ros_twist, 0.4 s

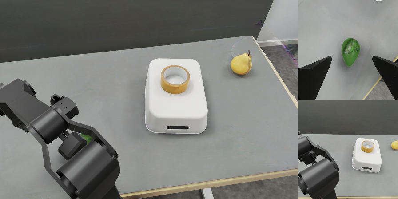R 286 39 99, 8 -33 -94, -94 -33 4, 85. Camera -116 0 709, 53 -29 -79, -49 -87 -1

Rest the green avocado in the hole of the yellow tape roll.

twist: {linear: {x: 0.005, y: -0.008, z: -0.087}, angular: {x: -0.01, y: -0.01, z: -0.17}}
gripper: {position: 0.086}
